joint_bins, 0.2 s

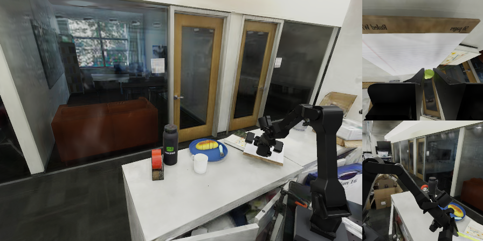R joints -51 114 60 8 16 -154, 271 -404 98, 22 -69 -69, 98 17 13, 12. Camera 185 596 622, 50 -77 -39, -84 -55 3

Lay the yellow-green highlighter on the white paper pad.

123 142 129 140 131 109 0
